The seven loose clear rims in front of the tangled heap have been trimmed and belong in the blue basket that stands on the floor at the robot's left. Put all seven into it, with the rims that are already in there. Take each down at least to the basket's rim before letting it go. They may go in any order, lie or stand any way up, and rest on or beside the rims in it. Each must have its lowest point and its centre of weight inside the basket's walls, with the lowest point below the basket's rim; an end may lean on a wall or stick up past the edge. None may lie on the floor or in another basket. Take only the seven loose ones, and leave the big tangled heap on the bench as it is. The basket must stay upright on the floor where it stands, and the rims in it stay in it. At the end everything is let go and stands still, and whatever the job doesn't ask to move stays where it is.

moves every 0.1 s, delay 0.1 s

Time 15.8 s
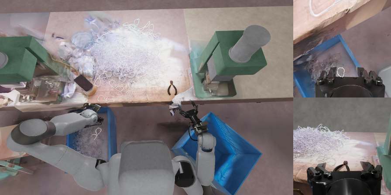C569 R569760340472522593596502528088e587768186 L409806325496597525592514462049e382658266

L519447527513491489500
L518448529513491489500
L515458525510492491500
L511468520508494493500
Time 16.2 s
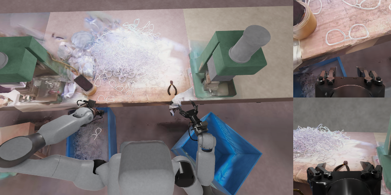C569 R569760340472522593596502528088e587768186 L416786335506591541597504477049e378654249

L508477514506496495500
L507482511505497497500
L504491506503498498500
L502497502e496505497
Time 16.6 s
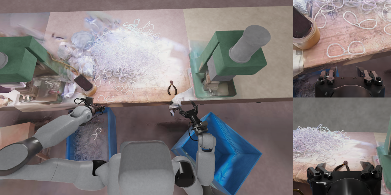C569 R569760340472522593596502528088e587768186 L419777341509587548598499483049e376654244

hold
hold
hold
hold
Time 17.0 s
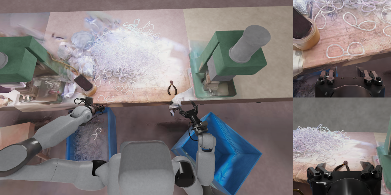C569 R569760340472522593596502528088e587768186 L419777341510587549599498483049e376655244

L503501514
L505504529
L503503522
L503511519
L504520523
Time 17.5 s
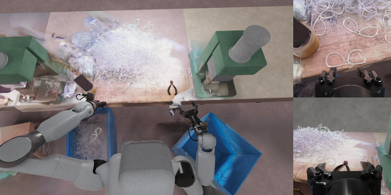C569 R569760340472522593596502528088e587768186 L421778349509586549599499483049e378655252

L503516516
L502514510499501500500
L503515511
L501517510
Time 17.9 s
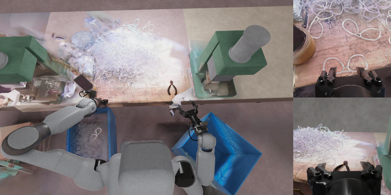C569 R569760340472522593596502528088e587768186 L422784356510587549598499482049e380657261

L501517508
L501512505
L501507503
L501503502500500500460
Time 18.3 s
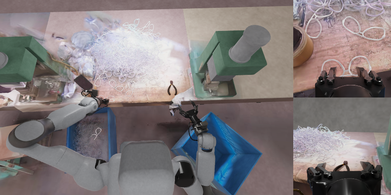C569 R569760340472522593596502528088e587768186 L422789358510587549598499482049e381659267

L501501501500500500460
L501500500500500500461
L500500500500500500478
L500500500500500500478
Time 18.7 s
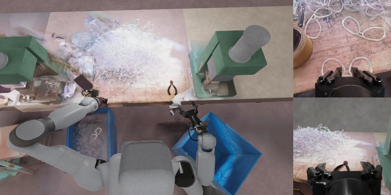C569 R569760340472522593596502528088e587768186 L423790359510587549598499482023e381659267

L500501500500500500478
L498491500
L496482499
L487475497e488498473
L479473493e485499466
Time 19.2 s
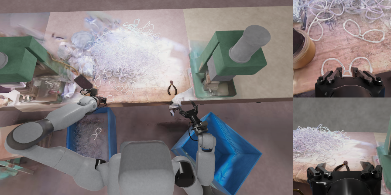C569 R569760340472522593596502528088e587768186 L421785358509587548598500482023e380658264

L474472494
L473473494
L483484497
L494495500e503494496
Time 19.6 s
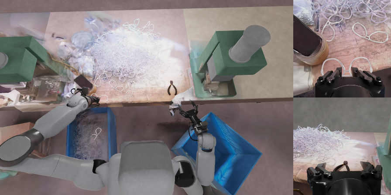C569 R569760340472522593596502528088e587768186 L412775356510587549598499482023e376657251

Le504495502
hold
hold
hold
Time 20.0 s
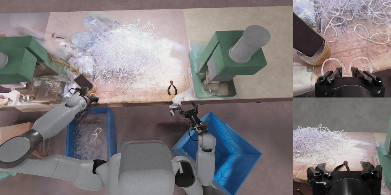C569 R569760340472522593596502528088e587768186 L411774356510587549598499482023e376656250

L503501485497502502490
L506501471494504505490
L507503464493505506490e516478495
L506505464493505506490e519476497
L504507464493505506490
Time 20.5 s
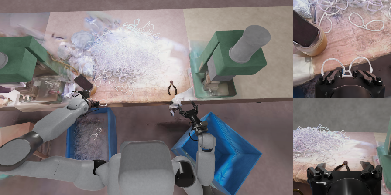C569 R569760340472522593596502528088e587768186 L412775345506591542597504477023e380651248

L503511465493506506490
L501514465493506506490e517484504
L500515466493505506490e521482507
L496519469493505507490
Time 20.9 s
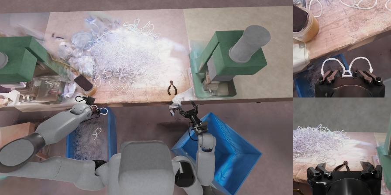C569 R569760340472522593596502528088e587768186 L413780331501595532594510468023e385645248

L495524471492506506490
L494525471492505506490
L492527475493505506490e516497528
L492530479493506506490e517500535
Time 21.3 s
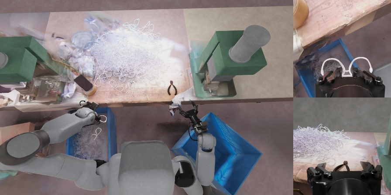C569 R569760340472522593596502528088e587768186 L411789320494597524591515460023e390643254

L489531479492505506490
L489532482492505506490
L489533487492505506490
L490533488493505506490
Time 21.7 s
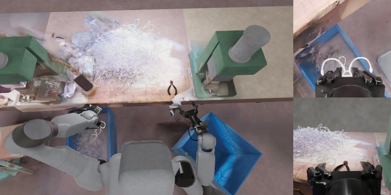C569 R569760340472522593596502528088e587768186 L407801313487598514586518452023e395646268

L489533490493506506490e513520540
L489534491492506506490e516523541
L488534493493506506490
L488534493494505505490
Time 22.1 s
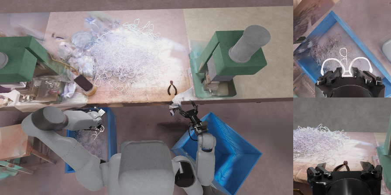C569 R569760340472522593596502528088e587768186 L402815309479598505580520443023e399655283

L488535493494505505490
L488534495494505505490e515531533
L489534496496503503490e509531526
L489535496
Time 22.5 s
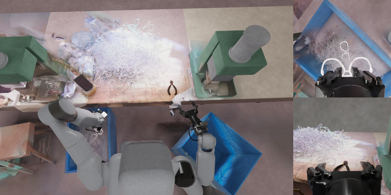C569 R569760340472522593596502528088e587768186 L397828307473596499574521437023e403667296

L488534495
L488534496
L488535497
L489535497
